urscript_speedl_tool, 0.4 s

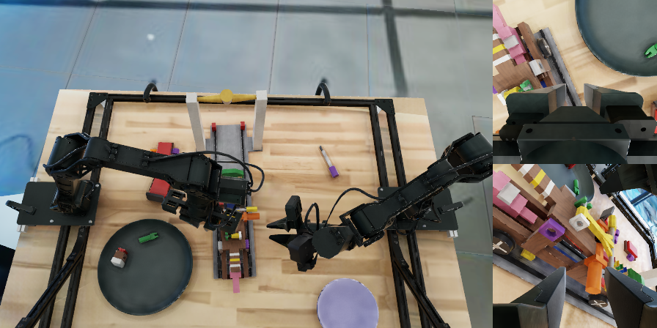R 84 901 214, -86 47 18, -22 -67 71, 28. L -92 904 226, -3 97 -25, -94 6 34, 21. Camera 1037, 2 92 40, 100 -2 0

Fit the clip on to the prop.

speedl(in_tool([0.000, 0.000, 0.000, 0.00, 0.00, 0.00]), a=5) # right
rq_move(163) # right
speedl(in_tool([0.032, 0.045, 0.024, -0.03, -0.15, 0.18]), a=5) # left
rq_move(173) # left
